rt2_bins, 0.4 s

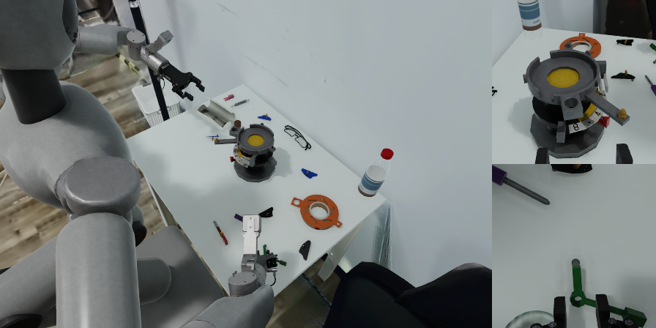R 269 -335 54, 56 39 -73, 74 -64 22, 22. L 399 172 248, 28 -91 -31, -96 -29 0, 50. Camera 21 -565 878, 39 49 -78, 78 -63 0

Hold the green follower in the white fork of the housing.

0 131 131 123 128 129 129 192 128 128 128 128 128 128 76
